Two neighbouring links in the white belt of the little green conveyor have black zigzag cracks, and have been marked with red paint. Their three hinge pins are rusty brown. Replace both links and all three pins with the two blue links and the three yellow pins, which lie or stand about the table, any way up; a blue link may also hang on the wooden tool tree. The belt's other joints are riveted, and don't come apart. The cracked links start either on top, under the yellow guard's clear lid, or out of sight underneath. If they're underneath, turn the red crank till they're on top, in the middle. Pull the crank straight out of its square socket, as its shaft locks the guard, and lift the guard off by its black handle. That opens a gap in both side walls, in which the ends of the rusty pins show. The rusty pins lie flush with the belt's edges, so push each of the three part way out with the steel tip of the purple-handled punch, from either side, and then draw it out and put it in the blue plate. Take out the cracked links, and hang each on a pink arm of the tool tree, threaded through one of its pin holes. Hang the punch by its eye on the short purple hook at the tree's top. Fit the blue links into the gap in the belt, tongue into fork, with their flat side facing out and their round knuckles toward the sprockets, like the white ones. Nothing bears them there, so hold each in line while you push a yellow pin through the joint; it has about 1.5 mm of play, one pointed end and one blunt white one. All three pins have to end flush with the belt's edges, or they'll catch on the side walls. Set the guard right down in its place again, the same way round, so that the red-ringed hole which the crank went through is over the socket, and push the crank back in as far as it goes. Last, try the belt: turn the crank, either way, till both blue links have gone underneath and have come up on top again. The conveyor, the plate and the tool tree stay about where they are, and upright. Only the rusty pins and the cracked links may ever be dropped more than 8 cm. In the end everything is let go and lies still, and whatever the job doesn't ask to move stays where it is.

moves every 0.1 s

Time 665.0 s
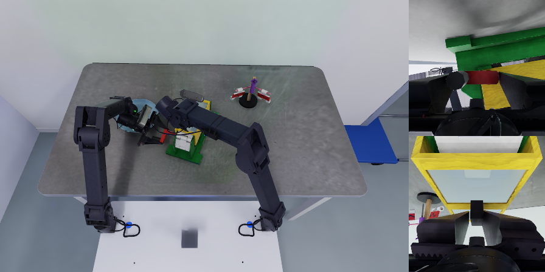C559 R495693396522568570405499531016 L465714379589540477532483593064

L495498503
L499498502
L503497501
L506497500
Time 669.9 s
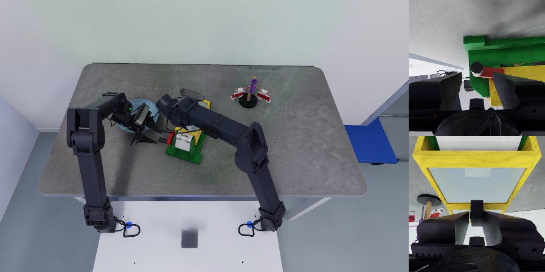C559 R495693396522570568405500531016 L459710376582552475533494594046

R502532482485496497490
R502533483485496496490
R502533483484497496490
R503532483485497496490 L506505498
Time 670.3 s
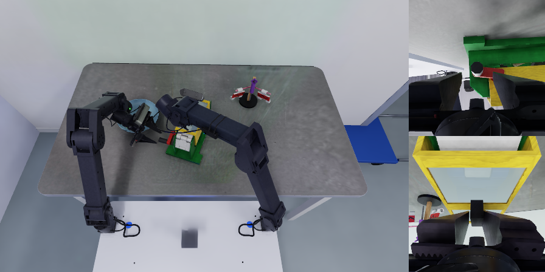C559 R495693396522570568405500531016 L459711375581552475533495594046

R503531483485496497490 L511509497
R503532483485496497490 L516511496
R502533483485496496490 L517510497
R502533483485496496490 L512505499
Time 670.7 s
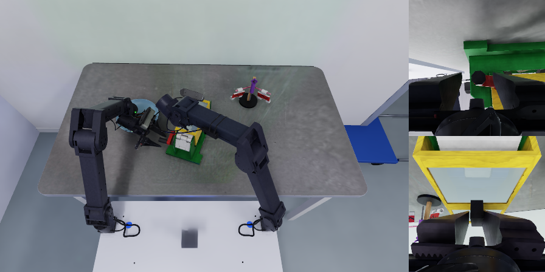C559 R495693396521570568405499531016 L463715374580553474533495594046

R502532483485497496490 L506500501
R503532483485497496490 L503497502500499498464
R503531483485497497490 L502497501500499498464
R503532483485496497490 L502497501500500498478
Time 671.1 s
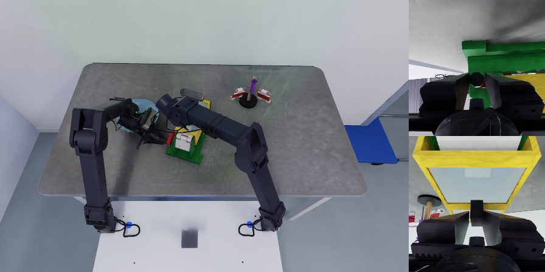C559 R495693396522570568405500531016 L464715374581553475533495594020

R503532483485496497490 L502498500499500498490
R502533483485496496490 L502498500499500498491
R502533482485496496490 L502498500499500498491
R502532483485496496490 L502498500
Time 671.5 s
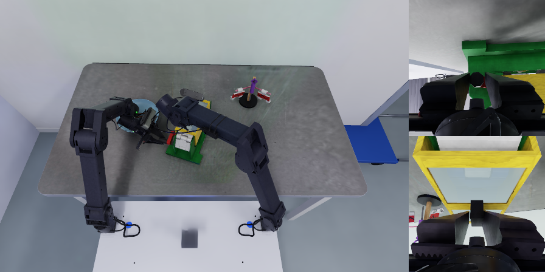C559 R495693396521570568405499531016 L464715374581553474533495594020

R503533483485497496490 L502498500
R503532483485497496490 L500502500500500500490
R503531483485497497490 L498506500501500502490
R503531483485497497490 L499512503502501503490
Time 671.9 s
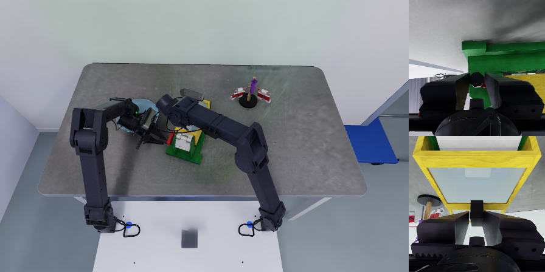C559 R495693396521570568405500531016 L464716374581553474533495594020

R503532483485497497490 L499517507503501503490
R502532483485496496490 L499521510505501504490
R502532483485496496490 L498523513506501504490
R503532483485497497490 L502521520507501503490
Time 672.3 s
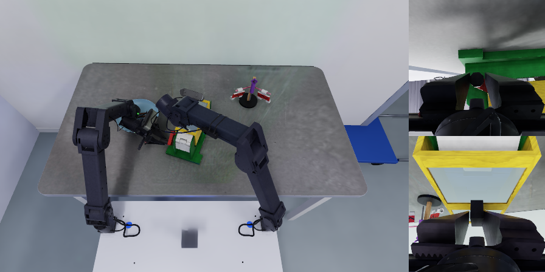C559 R495693396522570568405500531016 L465720376581553475533494594019

R503532483485497497490 L505518527508500501490
R502532483485496497490 L508510532508499499490
R502532483485496497490 L511503535508498497490
R502533483485496496490 L512494533507498495490
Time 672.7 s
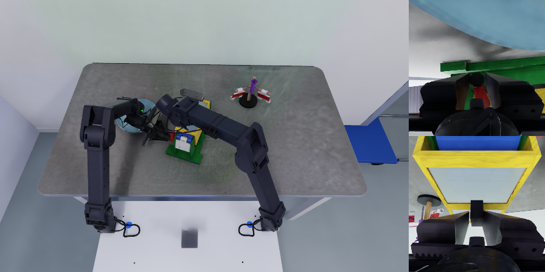C559 R495693396521570568405500531016 L467724384581554477533490594019

R502533483485496496490 L512488530506498494490
R502532483485497497490 L511486524504498493490
R503532483485497497490 L511481520501498494490
R503531483485497497490 L511478518498499494490
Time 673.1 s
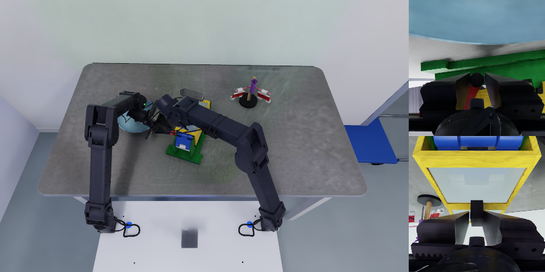C559 R495693396521570568405500531016 L470722392582553478533488594019

R502532483485496496490 L510479513496499497490
R502532482485496496490 L508480508495499498490
R502531483485497497490 L507484505497499498490
R503532483485497497490 L505489502498499497490
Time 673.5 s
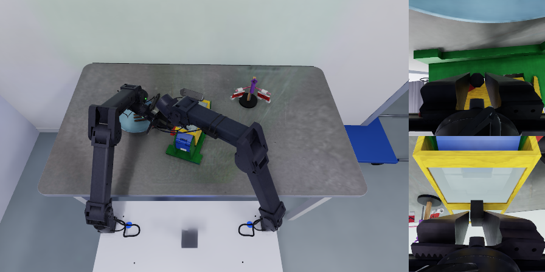C559 R495693396522570568405500531016 L471718395582553476533492594019

R503532483485497497490 L505493501499499497490
R502532483485496497490 L505494501499499497490
R502532483485496496490 L505494501499499497490
R502533483485496496490 L505494501499499497490
R503532483485497496490 L505494501499499497490
R503532483485497497490 L505494501499499497490
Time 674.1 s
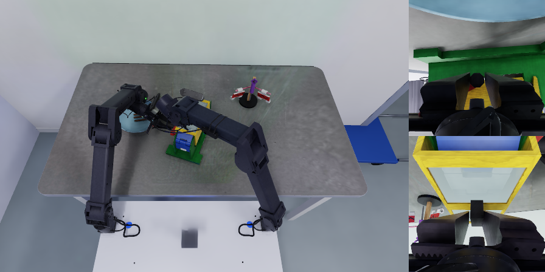C559 R495693396522570568405500531016 L471717395582553476532493594019

R503532483485497497490 L504495500500500497490
R503532483485496497490 L504495500500500497490
R502532483485496496490 L504495500
R502533482485496496490 L504496500
